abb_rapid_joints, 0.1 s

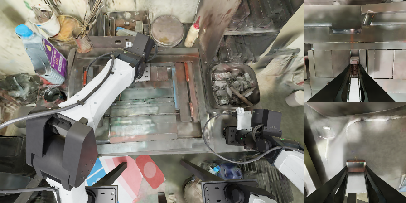R joints -13 78 26 -26 -2 -7, 213 -302 -12, 22 -2 -98, -10 -100 0, 39. L joints -25 129 100 -43 -10 -24, 470 76 33, 35 3 -94, 1 -100 -3, 19. Camera 194 29 605, 26 -2 -97, -4 -100 1
T_ROB_R: MoveAbsJ [-12.7,78.0,26.3,-25.6,-1.6,-6.5], vmax, fine, tool0;
T_ROB_R: g_MoveTo 38.8;
T_ROB_L: MoveAbsJ [-24.6,129.3,100.4,-43.3,-10.0,-23.7], vmax, fine, tool0;
T_ROB_L: g_MoveTo 18.5;

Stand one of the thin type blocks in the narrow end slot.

T_ROB_R: MoveAbsJ [-13.0,77.1,26.4,-26.0,-1.6,-6.9], vmax, fine, tool0;
T_ROB_R: g_MoveTo 0.0;
T_ROB_L: g_MoveTo 0.0;
